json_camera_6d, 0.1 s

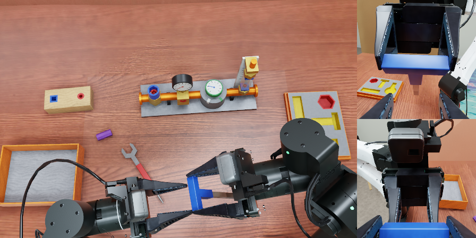R 33 121 548, -95 23 19, -14 -91 38, 55. L 6 141 578, 98 -19 0, 18 91 -38, 41. Camera 896, -2 -35 -94
{"right": {"position": [0.033, 0.121, 0.548], "rotation": [-0.263, -0.336, -0.905, -0.145, -0.913, 0.381], "gripper": 0.055}, "left": {"position": [0.006, 0.141, 0.578], "rotation": [-0.074, -0.373, -0.925, 0.176, 0.908, -0.380], "gripper": 0.041}}

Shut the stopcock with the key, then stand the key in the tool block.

{"right": {"position": [0.033, 0.121, 0.548], "rotation": [-0.262, -0.335, -0.905, -0.144, -0.914, 0.380], "gripper": 0.014}, "left": {"position": [0.017, 0.139, 0.579], "rotation": [-0.052, -0.373, -0.926, 0.173, 0.910, -0.377], "gripper": 0.040}}
